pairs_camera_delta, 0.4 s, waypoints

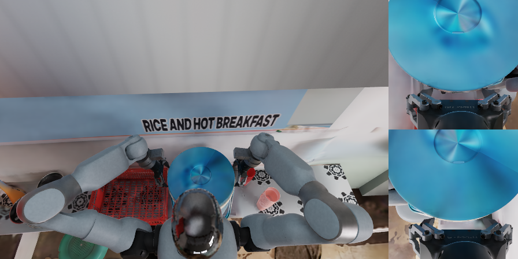R 192 231 1061, -24 56 79, 2 -81 58, 98. L -127 238 1082, 38 55 75, -2 81 -58, 100. Camera 1395, -1 -56 -83

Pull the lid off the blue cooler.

R: position x=-13 y=-10 z=-13 rotation rx=+0.2 ry=-1.5 rz=+0.9 grip=-1 | L: position x=+9 y=-12 z=-17 rotation rx=+0.2 ry=+1.4 rz=-0.6 grip=-1
